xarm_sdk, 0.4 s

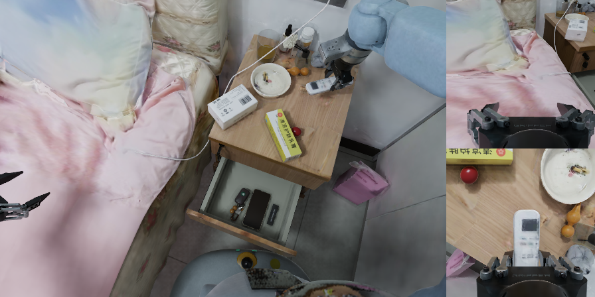R 638 -224 85, 18 -6 -98, 93 32 15, 40. L 294 548 125, 67 -43 -61, -54 -84 0, 95. Camera 122 79 807, 38 1 -93, 3 -100 0
right.set_servo_cartesian([637.8, -224.5, 84.5, 171.1, 6.5, 108.0])
right.set_gripper_position(329)
left.set_servo_cartesian([294.0, 547.9, 125.1, 179.6, -52.5, -32.3])
left.set_gripper_position(778)

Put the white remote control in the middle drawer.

right.set_servo_cartesian([590.7, -197.2, 85.7, 170.9, 6.2, 117.0])
right.set_gripper_position(3)
left.set_servo_cartesian([289.3, 522.4, 112.5, 180.0, -51.2, -36.6])
left.set_gripper_position(707)
